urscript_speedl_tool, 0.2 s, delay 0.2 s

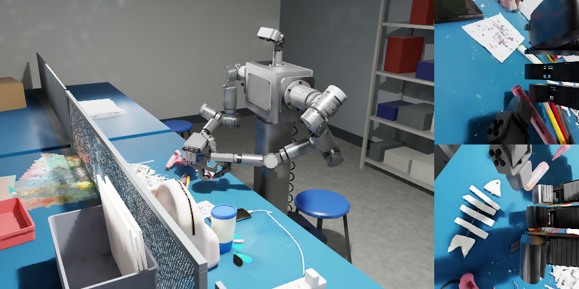R -75 787 1852, 26 97 1, 86 -23 46, 6, tips -60 -79 125, -61 -98 122, -32 -96 99, -5 -90 65. L -31 789 1703, -15 98 -14, -95 -19 -27, 7, tips -57 99 110, -56 114 113, -29 128 117, -11 105 32. Camera 855, 0 34 94, 100 0 0

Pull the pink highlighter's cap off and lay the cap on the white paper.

speedl(in_tool([-0.002, -0.002, -0.002, 0.03, -0.01, 0.00]), a=5) # right
rq_move(250) # right
set_thumb([0.000, 0.000, 0.000]) # right
set_index([0.000, 0.000, 0.000]) # right
set_middle([0.000, 0.000, 0.000]) # right
set_ring([0.000, 0.000, 0.000]) # right
speedl(in_tool([0.000, 0.000, 0.000, 0.00, 0.00, 0.00]), a=5) # left
rq_move(242) # left
set_thumb([0.000, 0.000, 0.000]) # left
set_index([0.000, 0.000, 0.000]) # left
set_middle([0.000, 0.000, 0.000]) # left
set_ring([0.000, 0.000, 0.000]) # left
